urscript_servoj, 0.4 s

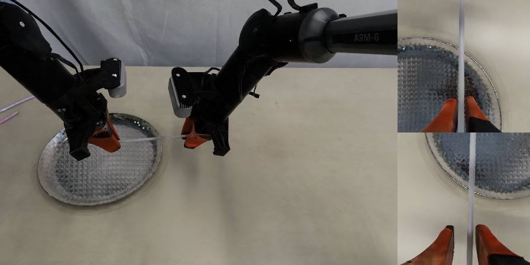R joints 26 116 -83 35 55 -93, 332 11 105, -1 49 -87, 97 22 12, 21. L joints -14 97 -63 -27 56 79, 307 146 117, 7 -37 -93, -98 -21 1, 4. Camera -18 -4 470, 71 -1 -71, 0 -100 1
servoj([0.4565, 2.0208, -1.4560, 0.6116, 0.9526, -1.6252]) # right
rq_move(203) # right
servoj([-0.2468, 1.6881, -1.1071, -0.4721, 0.9828, 1.3868]) # left
rq_move(245) # left

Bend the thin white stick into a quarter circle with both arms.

servoj([0.4572, 2.0168, -1.4286, 0.6185, 0.9152, -1.6265]) # right
rq_move(255) # right
servoj([-0.2470, 1.6881, -1.1039, -0.4721, 0.9828, 1.3866]) # left
rq_move(255) # left
